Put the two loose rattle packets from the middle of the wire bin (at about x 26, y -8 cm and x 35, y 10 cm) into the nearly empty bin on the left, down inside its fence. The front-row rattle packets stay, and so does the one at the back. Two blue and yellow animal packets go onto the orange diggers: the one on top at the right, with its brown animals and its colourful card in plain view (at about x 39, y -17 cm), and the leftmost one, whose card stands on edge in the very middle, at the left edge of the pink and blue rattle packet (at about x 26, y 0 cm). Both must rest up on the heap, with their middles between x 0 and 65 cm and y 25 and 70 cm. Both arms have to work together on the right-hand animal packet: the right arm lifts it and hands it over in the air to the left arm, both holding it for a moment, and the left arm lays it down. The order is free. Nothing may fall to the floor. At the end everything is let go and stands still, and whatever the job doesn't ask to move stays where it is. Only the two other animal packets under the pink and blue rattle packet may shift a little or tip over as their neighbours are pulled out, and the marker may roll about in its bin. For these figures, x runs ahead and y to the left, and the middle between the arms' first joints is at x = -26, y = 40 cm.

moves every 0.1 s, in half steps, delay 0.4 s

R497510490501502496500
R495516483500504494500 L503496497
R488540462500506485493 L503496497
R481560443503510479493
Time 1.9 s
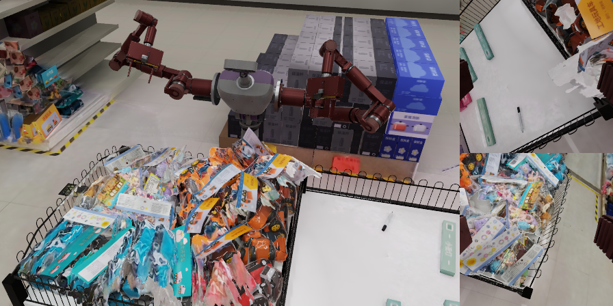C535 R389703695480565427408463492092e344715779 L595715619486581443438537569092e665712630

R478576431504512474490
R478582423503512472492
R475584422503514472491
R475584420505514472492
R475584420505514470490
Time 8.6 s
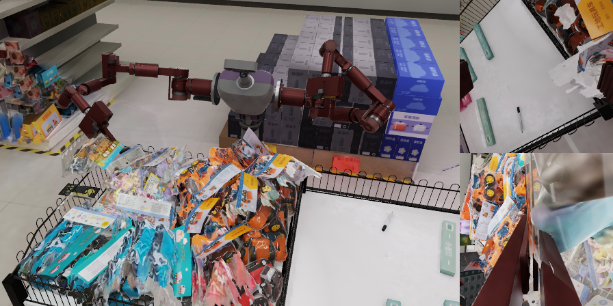C535 R369744624566555448438578503001e339720749 L595714619486581443438537569092e665712630

R513494495499502498499
R525488491501504498499
R551474482504510499499 L486496495498504501500e520484520
R575460472506514498500 L473490491497508503500e518478522
R592452465505514497499 L443476480493514506493
R599450462505516497500 L414468471491520506493
R604446462506516498500 L394464466489526507490
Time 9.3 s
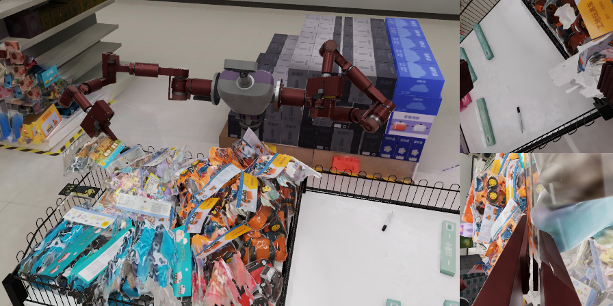C535 R371743622565554447438579505001e339720749 L595714619486581443438537569092e665712630

R604448464508516498500 L385460462489528507492e450484476
R604446462507516496500 L385460462489528507490e448486476
R604446462505516497500 L387458463488528509492
R604448462506516498500 L385460462490528509490
R604446462506516498500 L385460462489528507492
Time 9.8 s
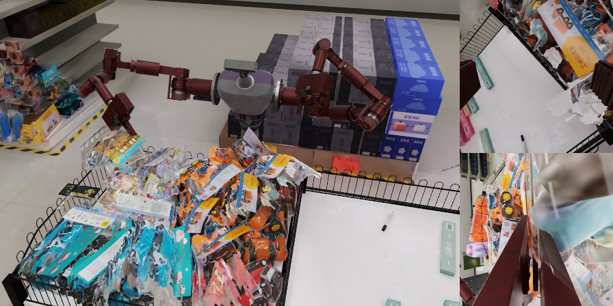C535 R398729612557556440444580522001e342711743 L574707612470575441449540576080e659708629

R606448462508516498500 L385460462488528509490
R606448462508516498500 L385460462490528509492
R608450461506516498500 L385460464489528507490
R608450461506516498500 L385460464490528509492
R606450462508516498500 L383460464490530509490
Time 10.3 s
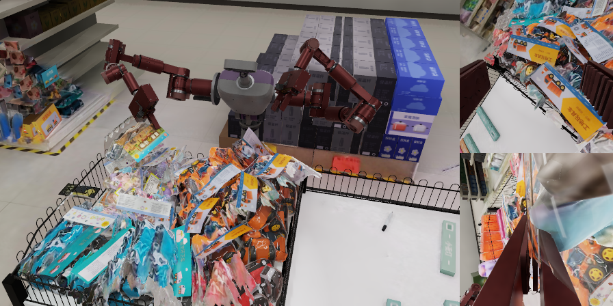C535 R426715601549559436452580536001e352694730 L543695602449566445468545583063e644706622

R606448464508516498500 L383460463490528509492
R597452466506516498500 L394462466490526509491
R589458470506514498500e587466452 L403466470489524507493
R563474479504508499500e561482463 L433478480495516503495
R538486488504504499500 L458488490499510502500
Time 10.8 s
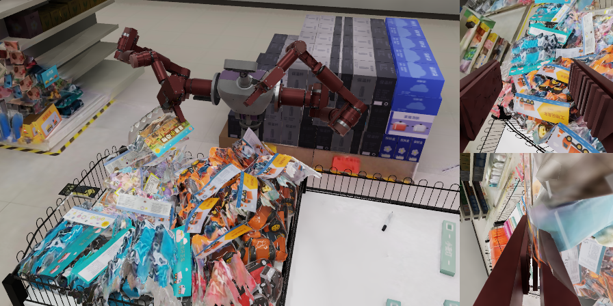C535 R453701590540562432462578550001e372676715 L511683592430555455487553584047e628706618

R515492494 L480494495
R503496497 L496498499
hold
hold
hold
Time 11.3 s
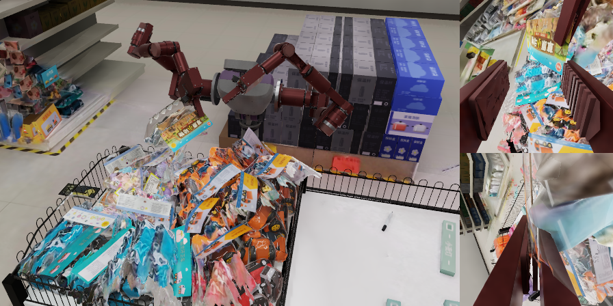C535 R470693584534564432468576556001e390667706 L493677585421549463498558582037e615705617

hold
L496508501496494501500
L492516502492490502500
L482536503484480502500
L474552505478470502500
L469562508471464501500
L465568509468460502500
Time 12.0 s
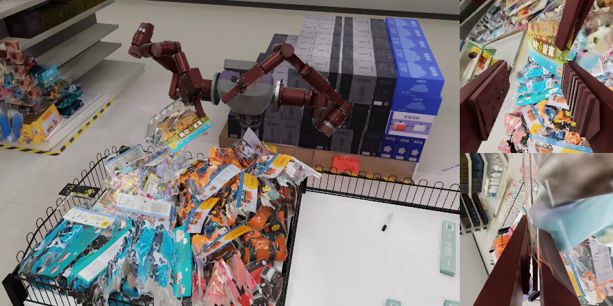C535 R470693584534565432468576556001e391667705 L492677585421548462496558581037e614705617

L470552504474468503500
L475540498480476501500
L476528486490488501500
L475520476
L476516471
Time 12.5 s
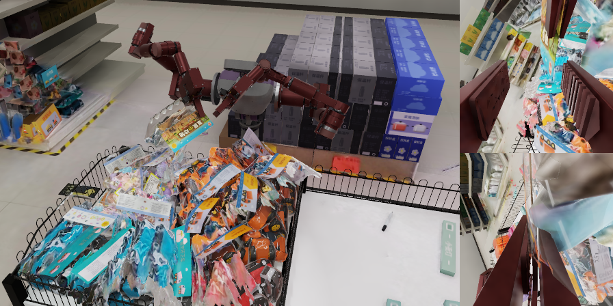C535 R470693584534565432468576556001e391667705 L484692587437533430472574561037e611706617

L477514467
L480512472
L484508477
L491504490500500500463
L498502499500500500463
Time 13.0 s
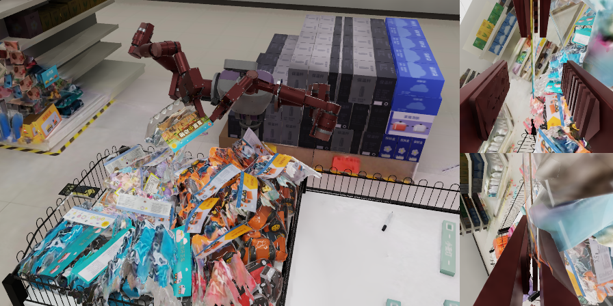C535 R470693584534565432468576556001e391667705 L478698583443528423466578553037e604708617

L500500500500500500486
hold
hold
hold
hold
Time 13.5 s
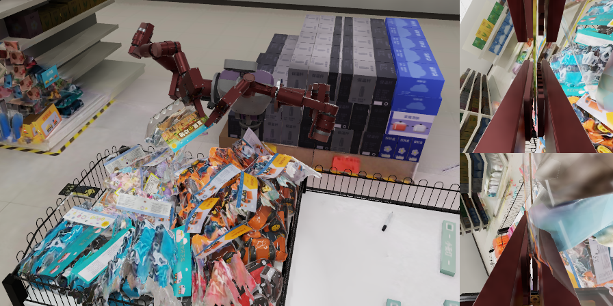C535 R470693584534565432467576556001e391667705 L475700578443528423466578553002e602709616

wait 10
R500502500499500498527
R500500500499500498527
R500500500500500500511
hold
hold
hold
R493490512
R488480524
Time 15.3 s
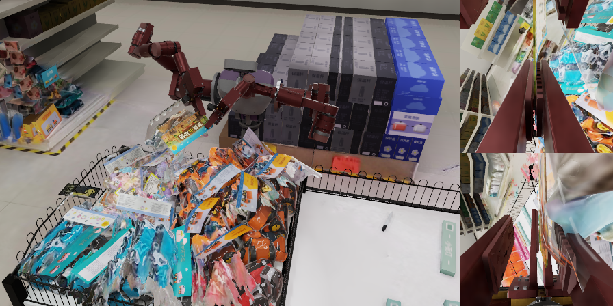C535 R470692584535564431468577556027e390667705 L475701577444529423467578553001e602709616

R478458543498500501515
R471442561498500501515
R475452548500500500507
R483468531
R492486517
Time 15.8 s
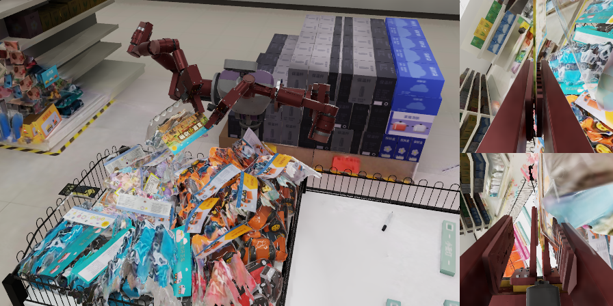C535 R468689588534564431468577556033e389667708 L475702577444529423467578554001e602710616

R499496504
hold
hold
L503504487499502498500
L506508474498504499500
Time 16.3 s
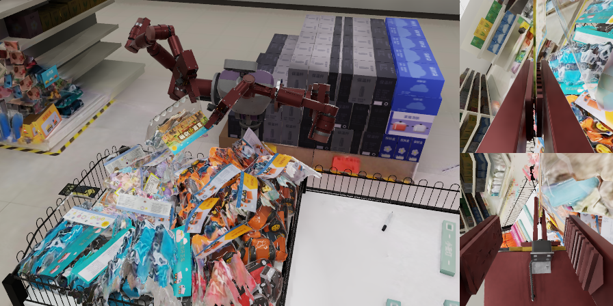C535 R464680597535564431468577555045e385664716 L475702577444529423467578554001e602710616

L512520443495508497500
L518530419495512495500
L526536400493514496500
L527538390491514496500
L528540387493514496500
L525542392492514494500
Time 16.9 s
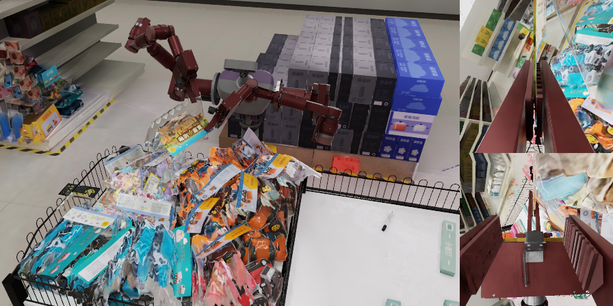C535 R464680597535564431468577555045e385664716 L476703570439527425472580552001e607713615

L520554420495508497500
L514566451498506499500
L507564478
L501558496
L500546500
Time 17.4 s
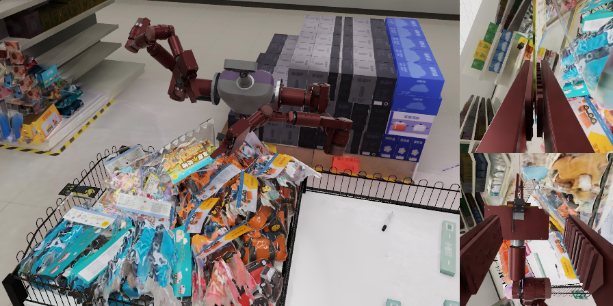C535 R464680597535564431468577555045e385664716 L483714541431525432482585549001e618725612

L500536500
L500528500
L500526500
L500516500
L500506500
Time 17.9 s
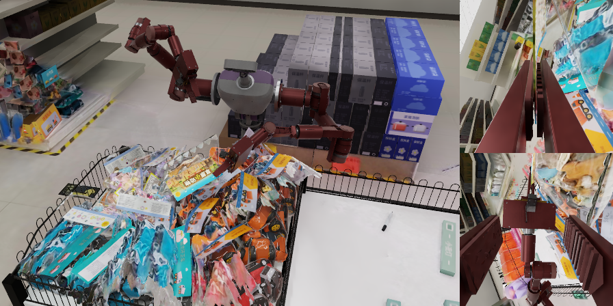C535 R464680597535564431468577555045e385664716 L484729537430525433484586549001e622735612

hold
hold
L500500500500500500538
L500500500500500500538
L500500500500500500519
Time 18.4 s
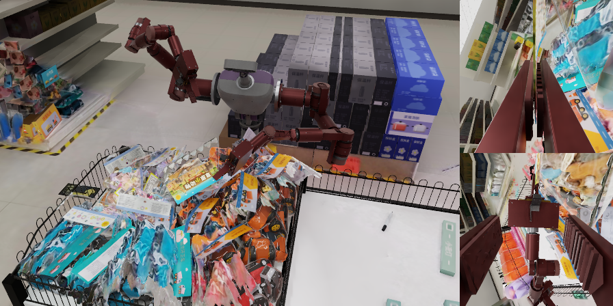C535 R464680597535564431468577555045e385664716 L484732537430524433483586549001e622737612

hold
hold
hold
L511496512
L520492522
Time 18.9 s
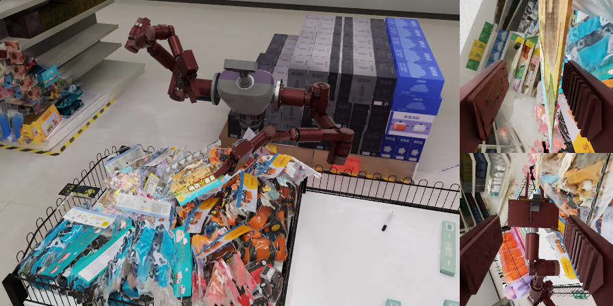C535 R464680597535564431468577555045e385664716 L484732537430524433483586549038e622737612

L540484533
L553478546
L569462544
L579446539
L588430535500500500505
L594424533
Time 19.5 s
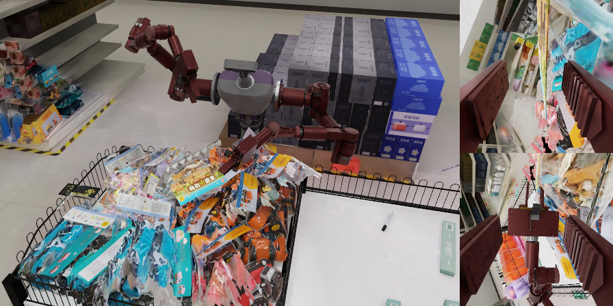C535 R464680597535564431468577555045e385664716 L489730543430524433483586549038e629737613

L591426530
L584432530
L557452520
L534470512
L516486506
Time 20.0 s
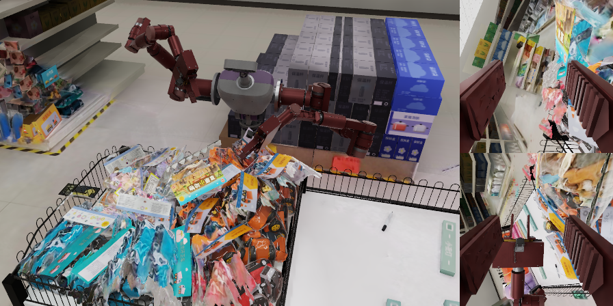C535 R464680597535564431468577555045e385664716 L509716553429525434484586549043e646731618

L504496501
hold
hold
R488512503501498504500
R475520509504494507500
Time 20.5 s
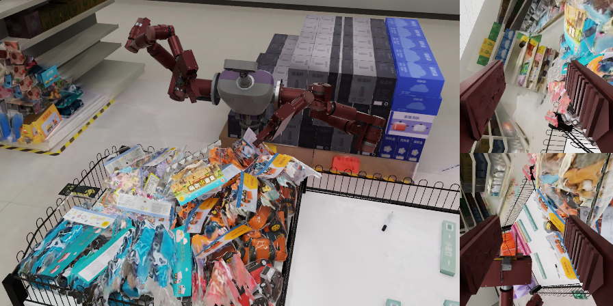C535 R464680597535564431468577555045e385664716 L522705558430524433483586549043e656727622

R449542519510486516500
R428562525514478523500
R414574529515476527500
R407580533518474528500
R403580534518474530500
R405582533518474530500
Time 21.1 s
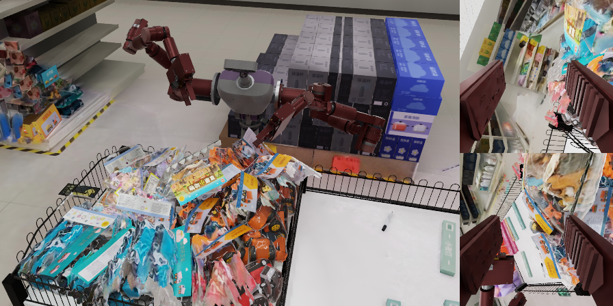C535 R457686600534570437456570555045e382667716 L522705558430524433483586549043e656727622

R405582533518472530500
R401582534518474530500
R405582533518474530500
R409584532518472530500
R417592530518472530500
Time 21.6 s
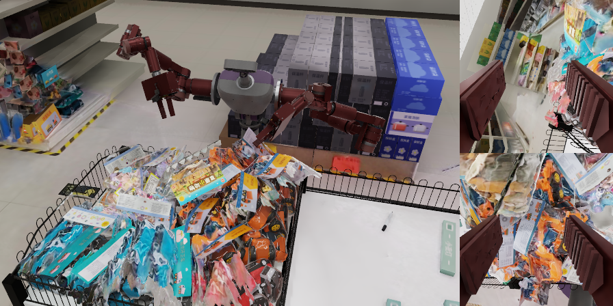C535 R434706609526586456427547550045e374673716 L522705558430524433483586549043e656727622

R423600530519472532500
R433606530519472532500
R443610527519472532500
R455618524519472532500
R464622522517472533500
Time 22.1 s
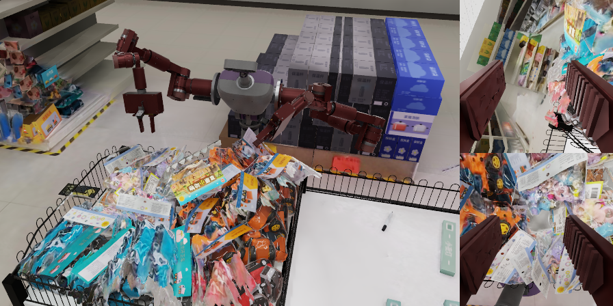C535 R409729617507597476407515532045e369678715 L522705558430524433483586549043e656727622

R472622520517472533500
R478624518518472530500e508530452
R482618517518472528500e512534449
R481608515515476527500
R488576511511484520500
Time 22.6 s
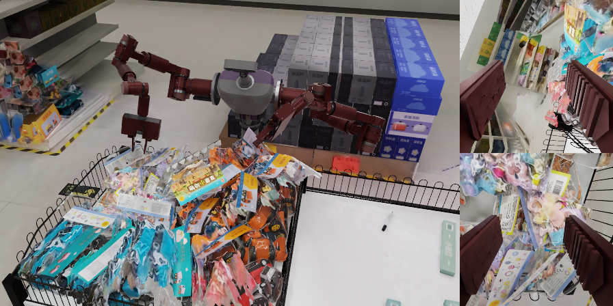C535 R394760625481598492402481505045e368682711 L522705558430524433483586549043e656727622

R494544508507490511500
R499520502503494503500
R498506501
hold
hold
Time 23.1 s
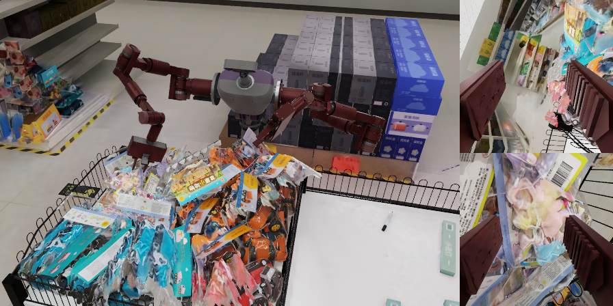C535 R389789629458591499412458479045e371689699 L522705558430524433483586549043e656727622

R505514497499506504488
R509530496498512509488
R519556495495522514469
R525576491494530518472
R507566496499518513486
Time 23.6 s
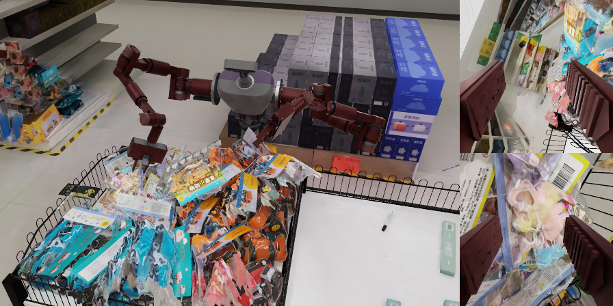C535 R389791629456590499413457478041e373690696 L522705558430524433483586549043e656727622

R485550500501506504493
R472528503
R469510506
R468502504
R468500504
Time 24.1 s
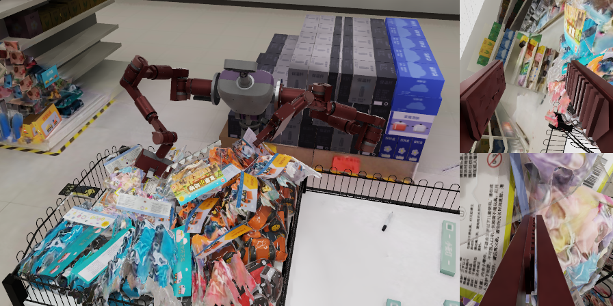C535 R392806628447584505415447494000e381697684 L522705558430524433483586549043e656727622

R470500506
R472500505
R494490502
R516480498
R519476495501496502514
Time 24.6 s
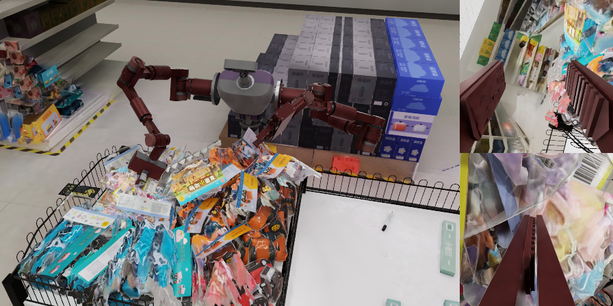C535 R384809629447584506415447495000e377698686 L522705558430524433483586549043e656727622

R521472492501494502508
R506478490502482501526
R493484487505468503526
R489490490505474503519
R490494494502484501512
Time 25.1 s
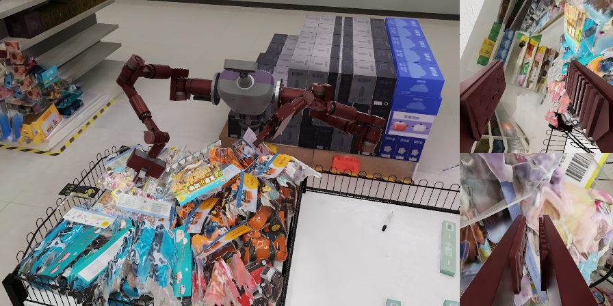C535 R384805629446584505416446494008e377696688 L522705558430524433483586549043e656727622

R495496497500494500500
hold
hold
hold
R506510492500496506493
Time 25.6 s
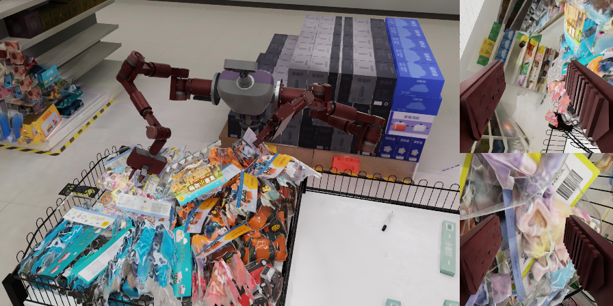C535 R383801626444583497420446475046e377694690 L522705558430524433483586549043e656727622

R512518484499494511493
R516532475496492518483
R517544469496490524485
R503544479498494515495
R487538489
R476534494
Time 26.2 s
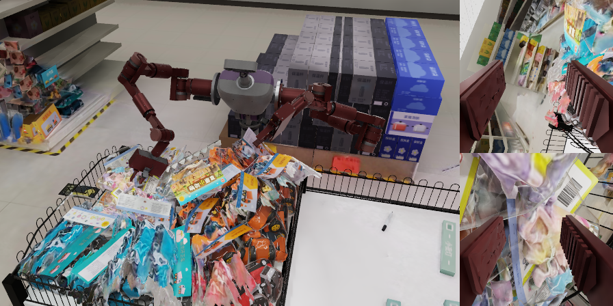C535 R385804624440580494424441474035e380695687 L522705558430524433483586549043e656727622

R472532497
R475528498
R481522497
R490512501502500499474
R496504501500500500474
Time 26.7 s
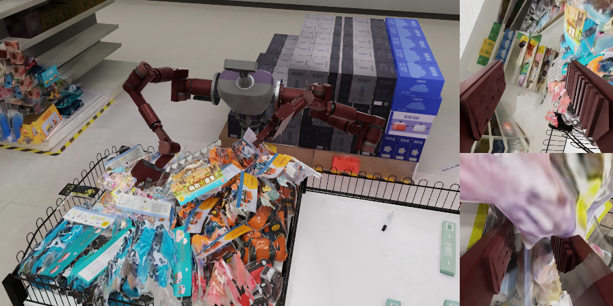C535 R383814619433574490430434473026e386701679 L522705558430524433483586549043e656727622

R500502500499500498491
R500502500499502498494
R502500499500502500494
R502500501500500500494
hold
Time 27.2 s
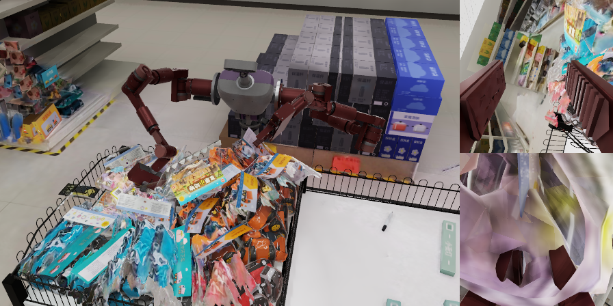C535 R379817619433574490431433472007e384703679 L522705558430524433483586549043e656727622

hold
hold
hold
R510490497
R521480494500496500495
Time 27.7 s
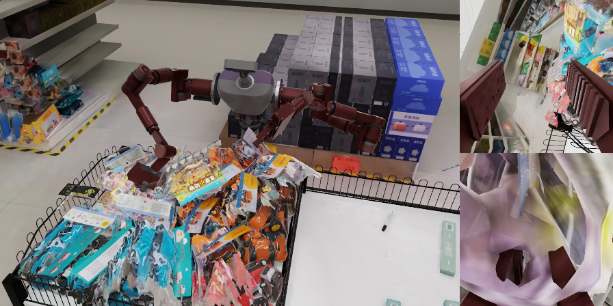C535 R379817619433574491431433472006e384703679 L522705558430524433483586549043e656727622

R530470494500492500495
R537460490500490500496
R535454491500490500500
R531450492501488502500
R525432493498482507500
R522414496494478510500
R516406498495474512500
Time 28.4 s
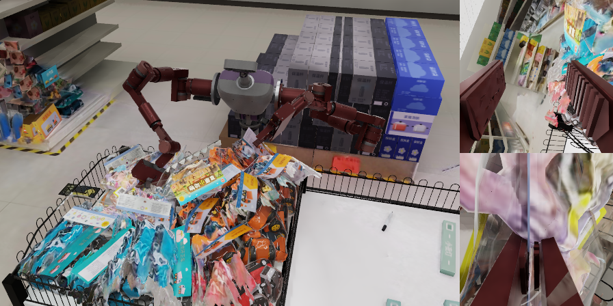C535 R385811618434574488431434469002e386699680 L522705558430524433483586549043e656727622

R512406499495474512500
R506430498496482509500
R503454497498490507500
R502478499
R498494501e493502504
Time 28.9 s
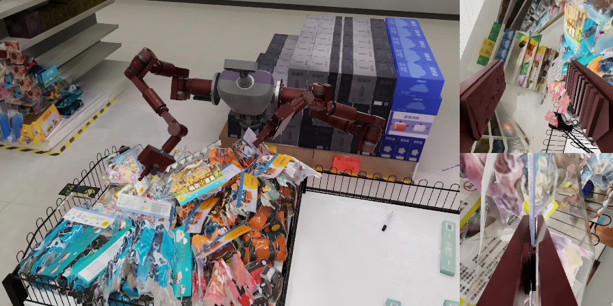C535 R393791617434570473442429460000e389686686 L522705558430524433483586549043e656727622

Re492504502
hold
hold
hold
hold
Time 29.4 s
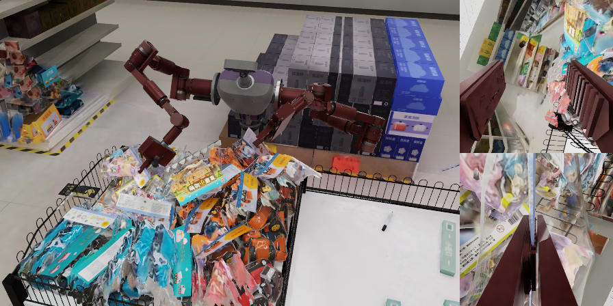C535 R393783617433567467447426458000e388681691 L522705558430524433483586549043e656727622

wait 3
R506484498499496498500
R510470497499492498500
R519440495498484499500
R530414494496476499500
R533394493492474500500
R537384492491470498500
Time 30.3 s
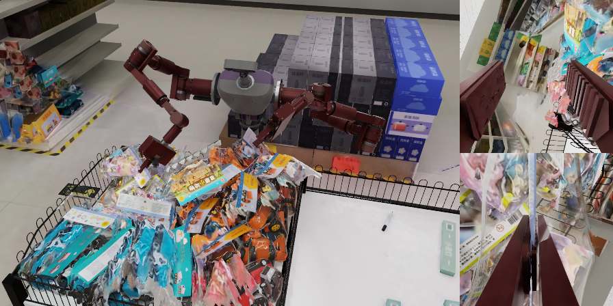C535 R394781617434567466448427456000e387679693 L522705558430524433483586549043e656727622

R539380492493470498500
R537380492493470498500
R537382492491470498500
R539382492491470498500
R543382491493468498500
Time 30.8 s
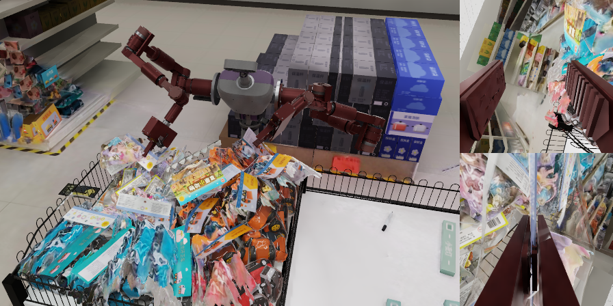C535 R401759615444566450459425448000e383670707 L522705558430524433483586549043e656727622

R545384490493468498500e469508541
R556392485491468498500e477510525
R567396480491466496500
R582408472493464496500 L498490509501500498500
R588422466493464498500 L493480520505502497500e484486494
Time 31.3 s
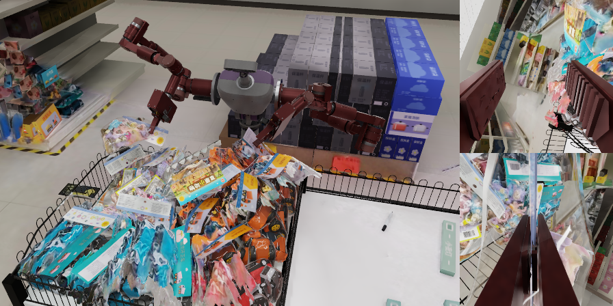C535 R414725612464563431476422442000e376666726 L522705558430524433483586549043e656727622

R599440460493464498500 L484456543513504495500e471458493
R606454456493466498500 L477440562521506492500
R610470455493466498500 L472424574522508490500
R613480452493468498500 L470416582524508490500
R613486450493470498500 L469412587526508489500
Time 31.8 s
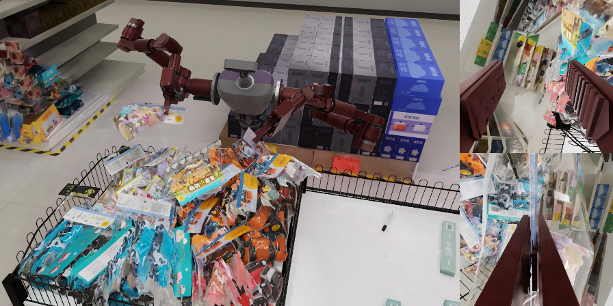C535 R431701606488558419493419442000e373668728 L522703560430527434485585551043e655726622

R615486449496468499500 L467414587526510487500
R604488454496470499500 L470422582522510490494
R595492459495474497500 L472428574520508491494
R567494472498482499500 L482450550515504494500
R541498483499490498500 L488472532507502496500
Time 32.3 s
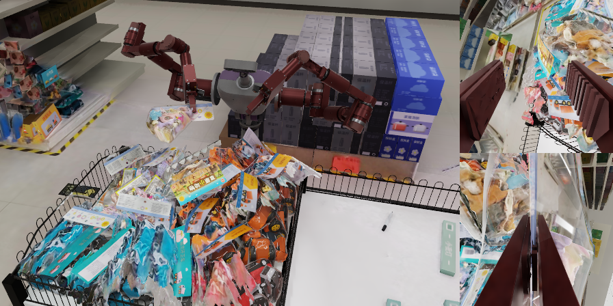C535 R464692592518552416511415449000e381670712 L515682581430550449498570571043e639701623

R519500493 L496486516
R504500499 L499496504
hold
hold
L496508501496496501500
